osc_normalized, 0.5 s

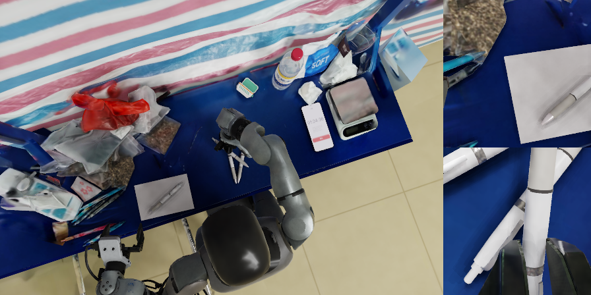R 257 -70 48, -33 16 -93, -48 82 31, 11. L 153 279 183, 75 -33 -58, -36 -93 6, 82. Camera 152 -1 1182, 11 -4 -99, -37 -93 0

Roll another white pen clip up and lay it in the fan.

[-0.086, 0.127, -0.053, 0.209, 0.099, -0.209, 0.80, 0.000, 0.000, 0.000, 0.000, 0.000, 0.000, -1.00]
